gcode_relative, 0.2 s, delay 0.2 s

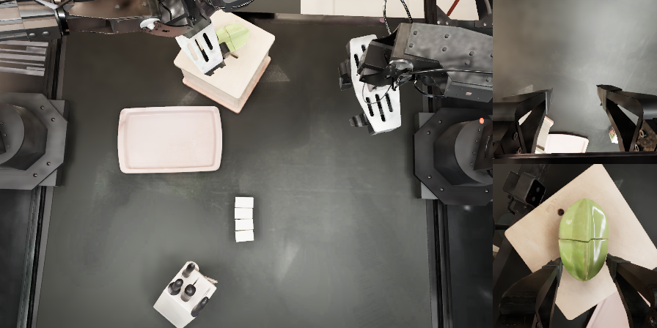R -178 -49 144, -24 35 -91, 87 50 -3, 46. L -71 196 154, 0 0 -100, 97 26 -1, 52. Camera 130 13 766, -14 0 -99, -3 100 1

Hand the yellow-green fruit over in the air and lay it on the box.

T1 G91 G1 X0.0 Y0.0 Z0.0 A0.0 B0.0 C0.0 S43.5
T2 G91 G1 X0.0 Y0.1 Z-0.5 A0.0 B0.0 C0.0 S52.6
